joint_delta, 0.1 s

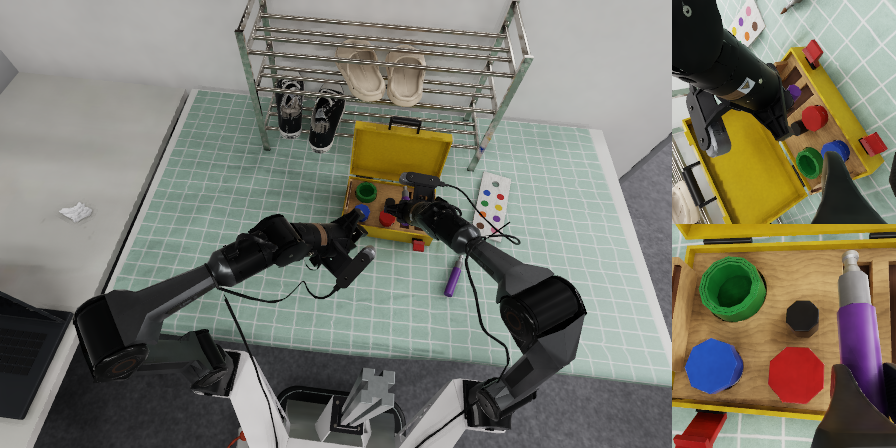R joints 32 103 -69 -22 30 48, 403 -101 112, 55 11 -83, 2 -99 -12, 21. L joints -49 72 -62 1 37 89, 240 23 245, 47 -54 -70, -45 54 -72, 32. Camera -117 40 910, 50 3 -87, 11 -99 3

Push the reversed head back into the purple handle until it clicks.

R507546464405529599479 L500500500500500499501
